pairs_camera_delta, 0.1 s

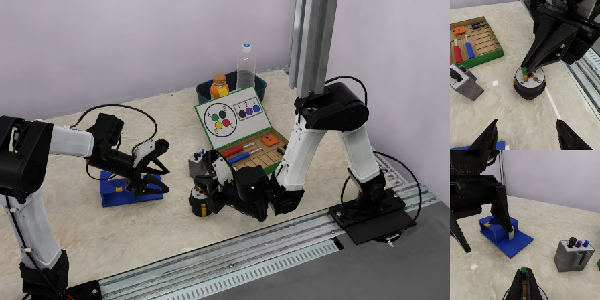R -67 78 1162, -79 -29 54, 60 -54 59, 6. L -154 76 1158, 84 36 40, 9 63 -77, 60. Camera 909, -1 -77 -64

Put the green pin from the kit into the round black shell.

R: position x=+4 y=+8 z=+7 rotation rx=-0.5 ry=-0.9 rz=+1.1 grip=-6 | L: position x=+0 y=+0 z=+0
